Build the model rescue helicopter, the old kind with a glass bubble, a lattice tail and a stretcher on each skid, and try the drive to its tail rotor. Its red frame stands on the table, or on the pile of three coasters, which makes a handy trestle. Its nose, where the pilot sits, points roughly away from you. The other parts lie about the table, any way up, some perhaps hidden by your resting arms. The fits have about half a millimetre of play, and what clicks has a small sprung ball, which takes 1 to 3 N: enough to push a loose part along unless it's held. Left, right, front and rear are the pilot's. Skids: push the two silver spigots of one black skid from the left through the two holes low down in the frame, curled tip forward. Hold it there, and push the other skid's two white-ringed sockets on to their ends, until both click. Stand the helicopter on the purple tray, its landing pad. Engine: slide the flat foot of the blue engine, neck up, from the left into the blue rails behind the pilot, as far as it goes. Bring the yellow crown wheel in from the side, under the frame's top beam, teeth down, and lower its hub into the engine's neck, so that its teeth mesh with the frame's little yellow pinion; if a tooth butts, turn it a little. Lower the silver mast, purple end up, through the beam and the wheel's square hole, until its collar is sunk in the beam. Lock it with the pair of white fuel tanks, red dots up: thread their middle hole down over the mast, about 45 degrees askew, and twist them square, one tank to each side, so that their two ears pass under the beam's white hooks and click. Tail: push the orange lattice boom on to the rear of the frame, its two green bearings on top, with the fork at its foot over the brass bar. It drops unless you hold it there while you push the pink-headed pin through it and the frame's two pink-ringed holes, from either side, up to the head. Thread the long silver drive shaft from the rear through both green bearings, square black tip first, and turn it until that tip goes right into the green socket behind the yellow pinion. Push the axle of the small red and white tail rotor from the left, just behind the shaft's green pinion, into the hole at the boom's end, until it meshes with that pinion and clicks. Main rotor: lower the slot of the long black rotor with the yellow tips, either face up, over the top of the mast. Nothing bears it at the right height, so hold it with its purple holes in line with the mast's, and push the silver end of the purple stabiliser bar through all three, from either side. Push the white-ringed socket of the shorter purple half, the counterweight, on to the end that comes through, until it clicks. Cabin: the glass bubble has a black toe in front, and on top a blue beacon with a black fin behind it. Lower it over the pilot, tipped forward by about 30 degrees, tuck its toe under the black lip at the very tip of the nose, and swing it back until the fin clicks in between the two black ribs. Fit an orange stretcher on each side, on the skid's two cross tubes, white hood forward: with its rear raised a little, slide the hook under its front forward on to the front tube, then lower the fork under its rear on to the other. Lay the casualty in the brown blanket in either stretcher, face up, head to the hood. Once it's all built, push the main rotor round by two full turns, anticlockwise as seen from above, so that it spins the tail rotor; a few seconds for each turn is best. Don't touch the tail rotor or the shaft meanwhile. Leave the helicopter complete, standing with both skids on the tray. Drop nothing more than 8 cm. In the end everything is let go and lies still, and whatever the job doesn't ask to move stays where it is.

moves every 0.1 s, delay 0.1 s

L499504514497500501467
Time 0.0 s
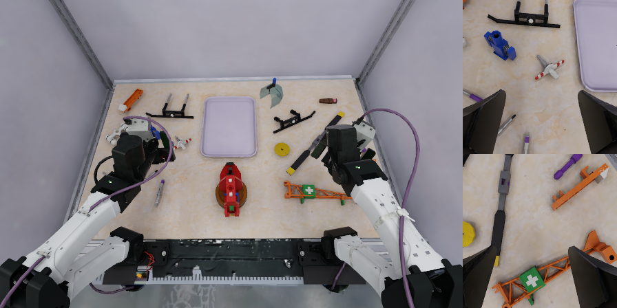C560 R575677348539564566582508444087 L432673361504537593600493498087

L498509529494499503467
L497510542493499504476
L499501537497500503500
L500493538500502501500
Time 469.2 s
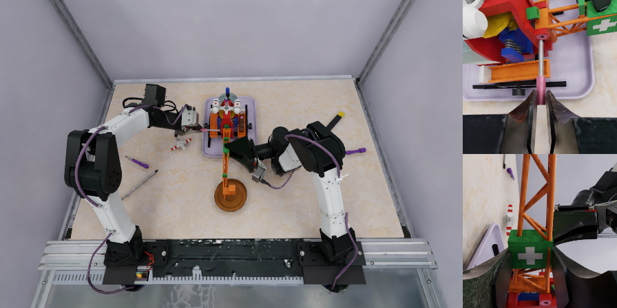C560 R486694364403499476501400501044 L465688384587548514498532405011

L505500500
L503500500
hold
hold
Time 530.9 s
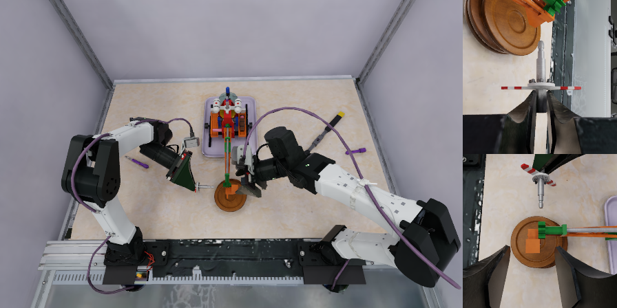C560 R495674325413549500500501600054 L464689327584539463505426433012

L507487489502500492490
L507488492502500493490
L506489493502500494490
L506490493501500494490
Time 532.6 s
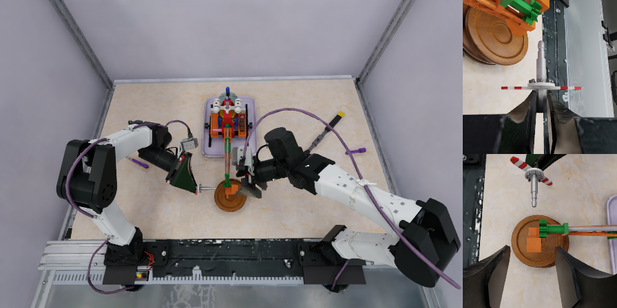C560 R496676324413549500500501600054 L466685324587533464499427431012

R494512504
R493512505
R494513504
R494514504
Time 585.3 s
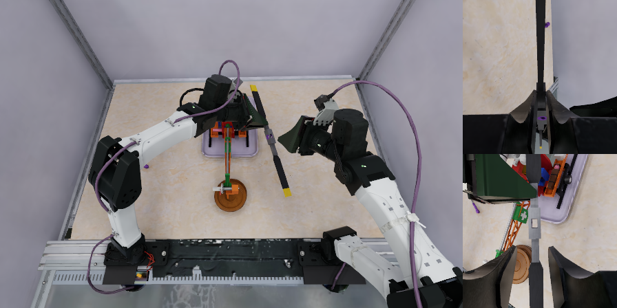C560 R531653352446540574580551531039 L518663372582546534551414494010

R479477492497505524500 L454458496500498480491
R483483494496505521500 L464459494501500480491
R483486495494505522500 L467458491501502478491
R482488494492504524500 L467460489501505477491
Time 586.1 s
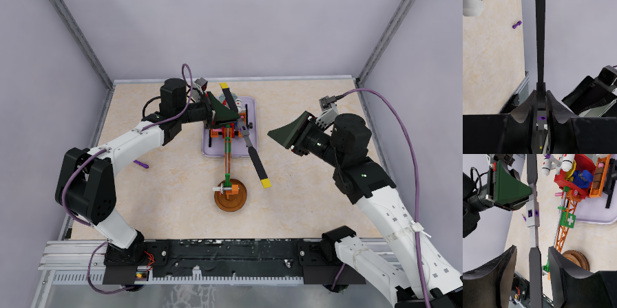C560 R521642348437525574557579522039 L497653372591523534523403502010

R478482492490501530500 L470452480501519479491
R480482493489501529500 L482447477502518484491
R480482493489500528500 L494446474502516490491
R484485495491500523500 L500451477502511494491
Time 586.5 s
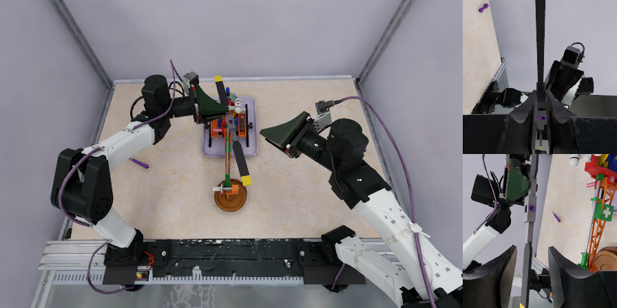C560 R515636345431515571535592515039 L490642369597505522505400501010

R486486496491500522500 L507453481502509496491
R487488497491500521500 L511463481500508498491
R487490497491500520500 L514470484498507500491
R491496499493500515500 L509480488497505500491
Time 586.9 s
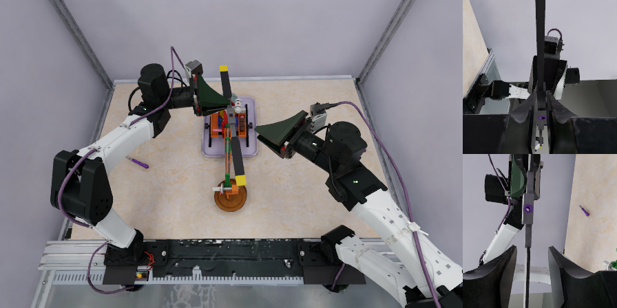C560 R510630343427507568517598508039 L493630366599500513500400496010

R491497499494500511500 L503490493496502501491
R492497500495500509500 L499498496496501501491
R491497498496499507500 L498499497496500501491
R492496499496499507500 L498499497497500501491
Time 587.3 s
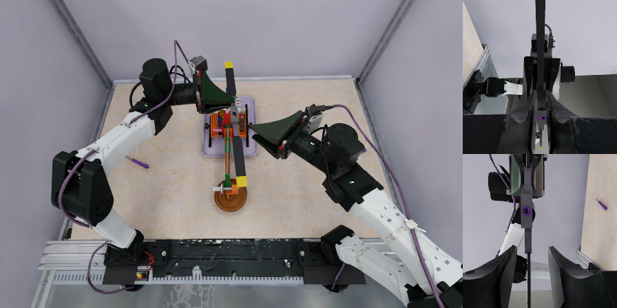C560 R508628342425503566507600504039 L495626364599499510500400496010

R492495499497500506500 L498498497497500501491
R492492498498500506500 L498498497
R492491498498499506500 L498497497
R494489499499500506500 L498495497
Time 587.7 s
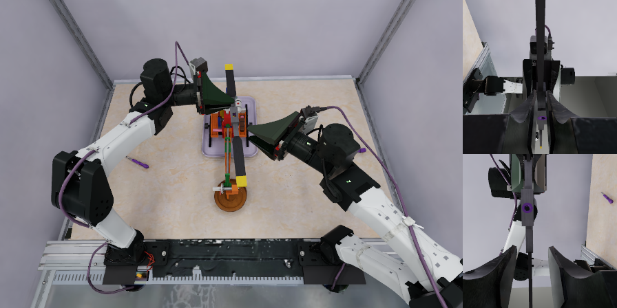C560 R505628340423503564504600500039 L495627364599501510501400499010

R497489501500501505500 L498495498
R497488500501501505500 L498494498
R499488500502502505500 L499495499
R499489500502502504500 L499497499
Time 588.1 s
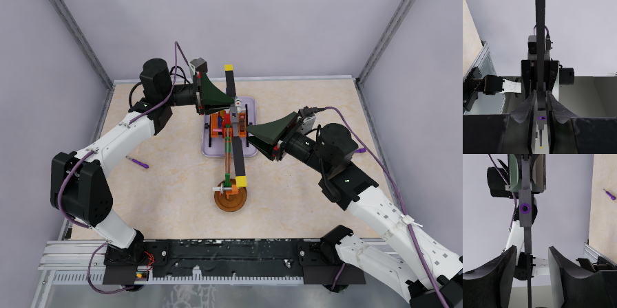C560 R505628340422503563503600498039 L495626363600501510501400499010

R499490501502502504500
R499490501502502504500
R500491501501501503500
R500494501
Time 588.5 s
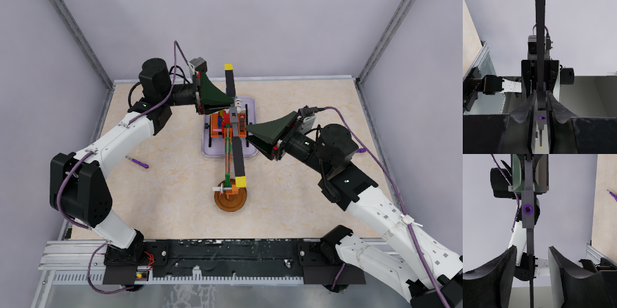C560 R504627340423501564501600499039 L495626363600501510501400499010

R500497501
R500499500
R500500500
hold
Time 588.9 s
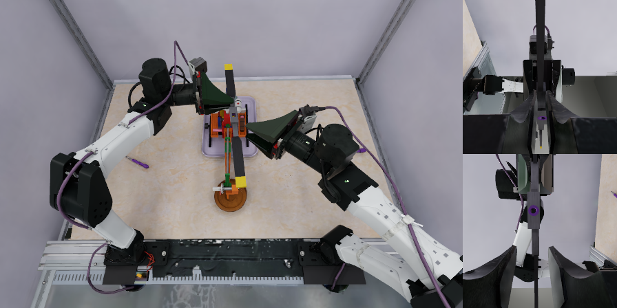C560 R504625341423500564499600500039 L495626363600501510501400499010

hold
R495503500
R491505500500500499500
R490505501
R492503503
R493501505
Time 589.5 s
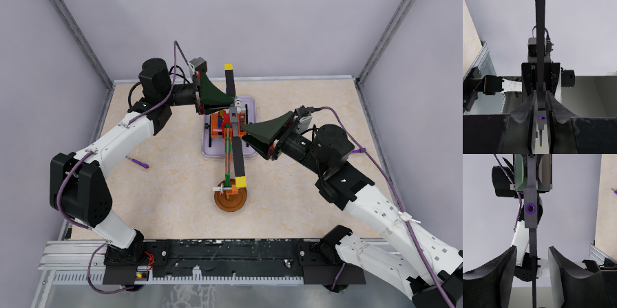C560 R502626340423500563500600499039 L495626363600501510501400499010

R491499506
R489498505
R490498505
R492498505
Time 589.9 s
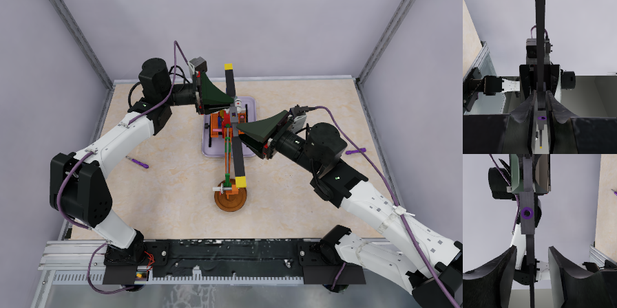C560 R498627342423501563500600498039 L495626363600501510501400498010

R493498504
R492498504
R492498504
R494499503
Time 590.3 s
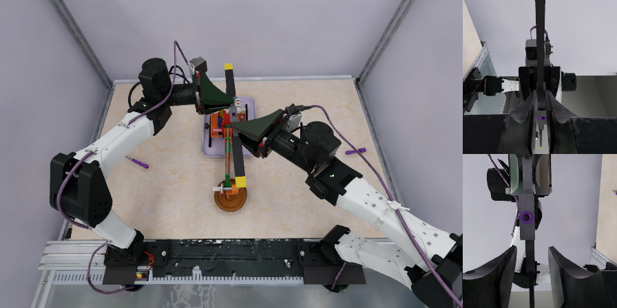C560 R496627342423501564500600499039 L495626363600501510501400498010

R498499503
R500498501
R500498501
hold
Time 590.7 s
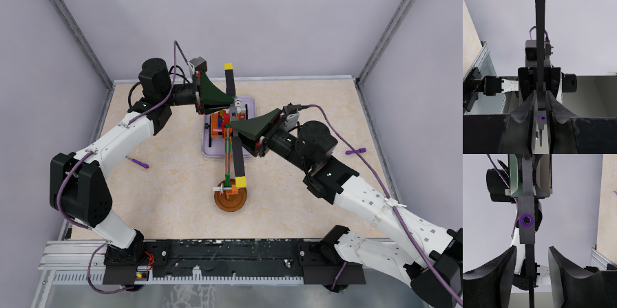C560 R495627343423501564500600499039 L495626363600501510501400498010

hold
hold
hold
hold
R500501500501500499461
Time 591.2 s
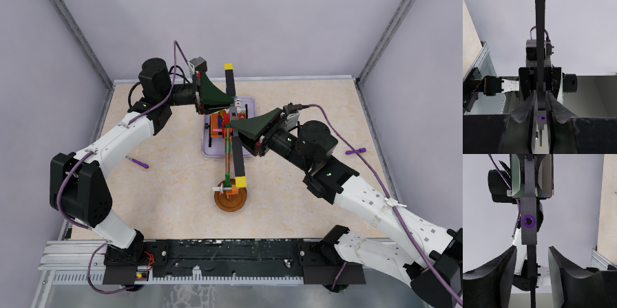C560 R495626343423500564499600499039 L495626363600501510501400498010

R500501500501500499461
R500501500501500499476
R500501500501500500491
R500501500500500500491
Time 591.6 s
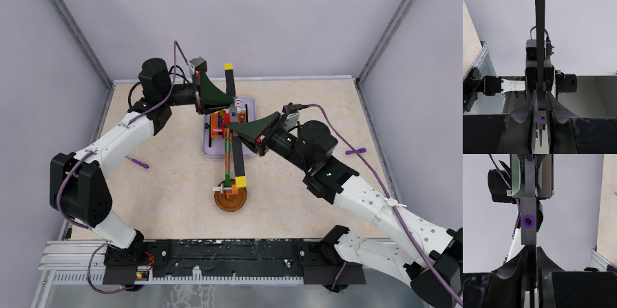C560 R495626343423500564500600500010 L495626363600501510501400499010

R500501500500500500491
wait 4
L500500501500500500521
L500500501500500500521
L500500500500500500519
hold
hold
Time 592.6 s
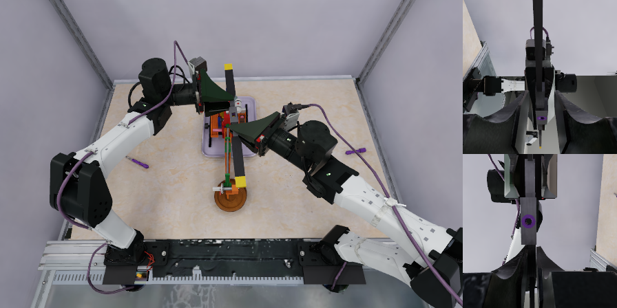C560 R495626343423500564500600500010 L495626363600501510501400499030

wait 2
L495500502
L490500504
L483501506
L479501508
L479501507
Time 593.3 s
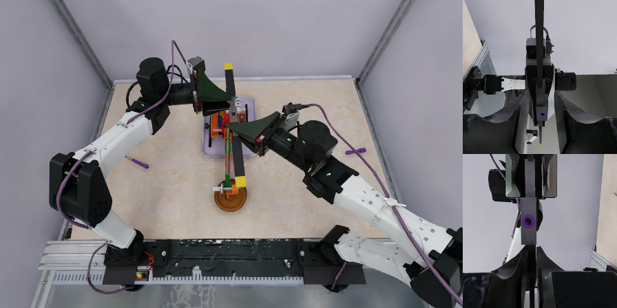C560 R495626343423500564500600500010 L492626364600500510501400499030

L483501504
L486501502
L488501502
L489501502
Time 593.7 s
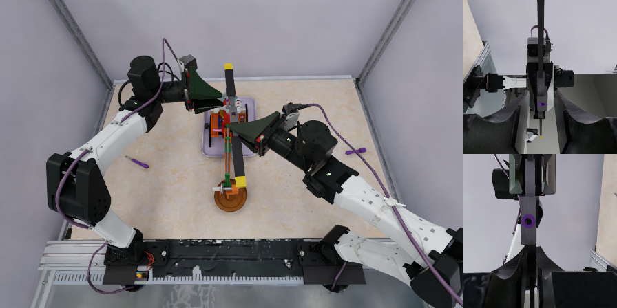C560 R495626343423500564500600500010 L487626366600500510500400499030

L489501502
L490501502
L491501502
L494501502
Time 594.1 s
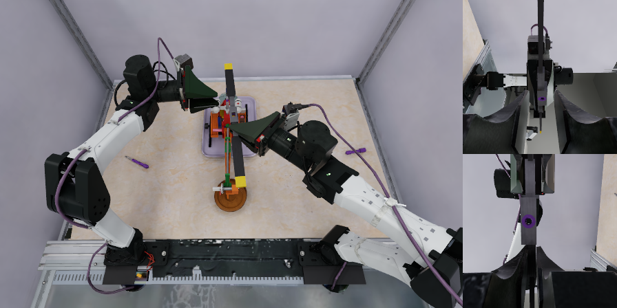C560 R495626343423500564500600500010 L484626366600500510500400499030

L496501501
L498501501
L498501501
L498501502
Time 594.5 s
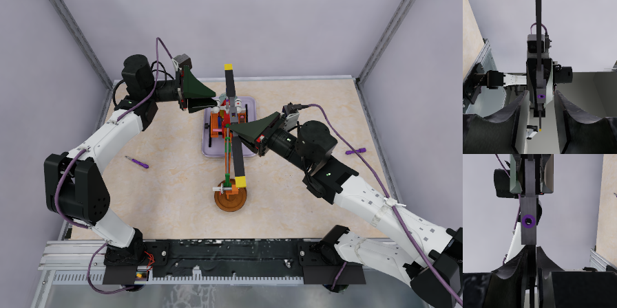C560 R495627343423500564500600500010 L483626366600500509500400499030

L498501502
L498501502
hold
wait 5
L495507501496492502515
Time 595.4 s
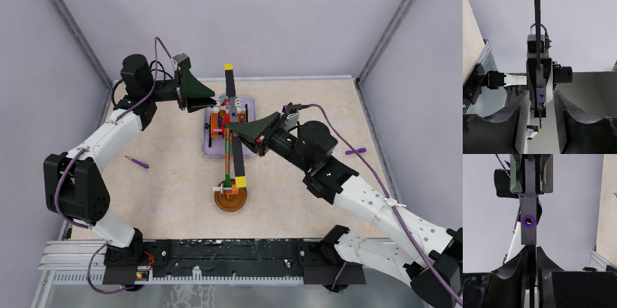C560 R495627343423500564500600500010 L482626367600500509500400498030

L489513501492484504515
L483519500489478505511
L480523500487474506500
L479526502487473507500
